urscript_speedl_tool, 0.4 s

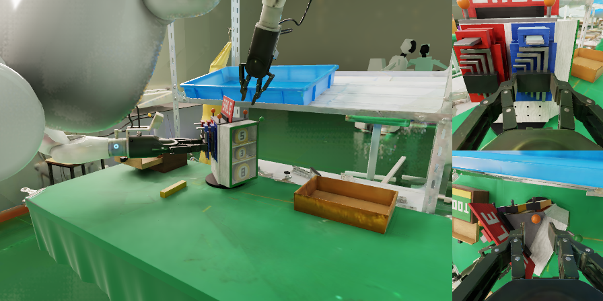R 75 127 1042, -19 93 31, 86 31 -40, 33. L -77 271 989, 98 3 21, 21 1 -98, 46. Camera 422, 0 28 96, 100 0 0

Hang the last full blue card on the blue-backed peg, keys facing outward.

speedl(in_tool([0.000, 0.000, 0.000, 0.00, 0.00, 0.00]), a=5) # right
rq_move(170) # right
speedl(in_tool([0.003, 0.000, 0.000, 0.00, -0.02, -0.02]), a=5) # left
rq_move(92) # left
